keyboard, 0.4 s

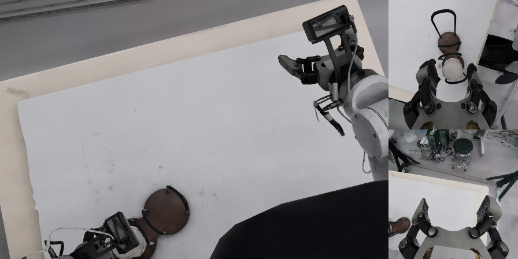R 212 839 332, -35 57 75, 91 0 42, 120. L -137 997 -30, 53 78 34, 53 1 -85, 67. Camera 1151, 0 98 20, 100 0 0

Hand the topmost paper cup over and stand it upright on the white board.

L> d1 f9 w1 x6
